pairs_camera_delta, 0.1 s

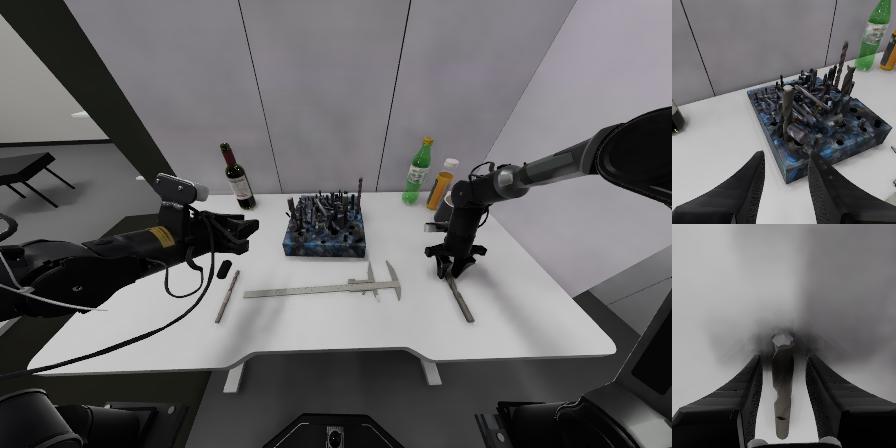R 301 130 505, 1 89 45, 100 -2 2, 32. L -180 -2 374, 38 -24 89, 91 29 -31, 32. Camera 456, 0 -73 -68

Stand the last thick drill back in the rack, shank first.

R: position x=+0 y=+4 z=-1 rotation rx=-0.3 ry=+0.0 rz=+0.0 grip=-4 | L: position x=+0 y=+0 z=+0 grip=+1
